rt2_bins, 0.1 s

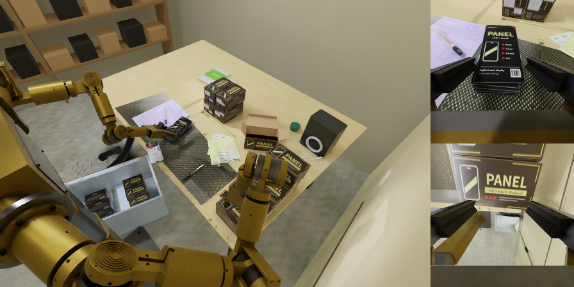R 435 -450 133, 1 3 -100, 0 -100 -3, 91. L 582 168 41, 76 14 -64, 21 -98 4, 91. Camera 133 -643 983, 45 47 -76, 72 -69 0

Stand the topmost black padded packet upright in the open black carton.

0 128 128 128 128 128 128 0 128 128 128 130 128 128 0
